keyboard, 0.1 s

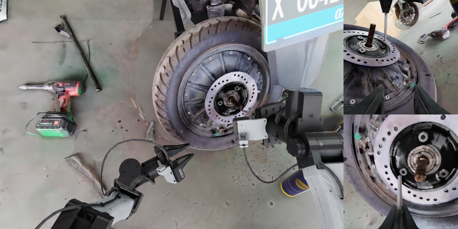R 236 606 329, -21 73 66, -19 -69 70, 5. L 49 700 262, 89 -6 44, 38 61 -69, 32. Camera 892, 0 87 48, 100 0 0

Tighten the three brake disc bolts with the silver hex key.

R> a1 f1 w3 k1 x5
